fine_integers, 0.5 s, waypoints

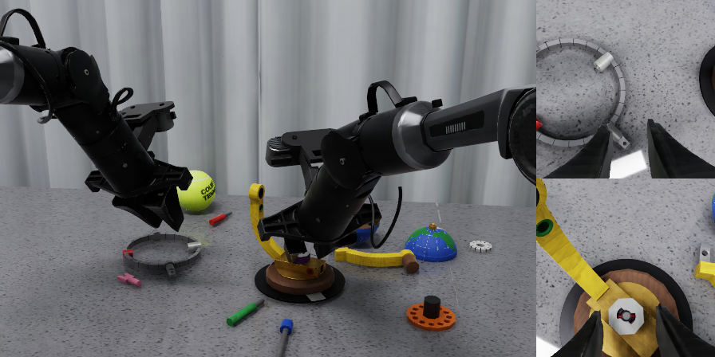R 423 -34 52, 58 28 -77, 44 -90 1, 34. L 429 145 83, 44 -31 -84, -32 -93 17, 23. Camera -311 -83 391, 94 12 -32, 13 -99 0
42324,-3371,5225,-27492,-6355,-10010,3408,42856,14493,8271,27649,-3958,7244,2297

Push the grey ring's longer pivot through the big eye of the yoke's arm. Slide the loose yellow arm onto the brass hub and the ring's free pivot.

40511,-6391,7581,-27181,-5237,-9873,3451,45448,20244,6506,28990,-1873,9551,2370
